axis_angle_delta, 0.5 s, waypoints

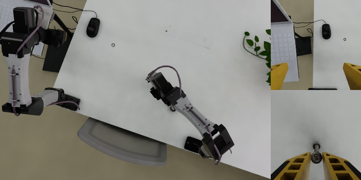R 220 -61 70, 18 28 -94, 84 -54 0, 18. L 273 443 315, 49 0 -87, 1 -100 0, 94. Camera 72 8 1246, 8 3 -100, 32 -95 0

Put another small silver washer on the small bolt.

right position: -0.1 -0.1 -0.7; rotation: -0.85 0.53 0.00 1.3; gripper: 0.0
left position: 0.0 0.0 0.0; rotation: 0.03 -0.84 0.55 0.1
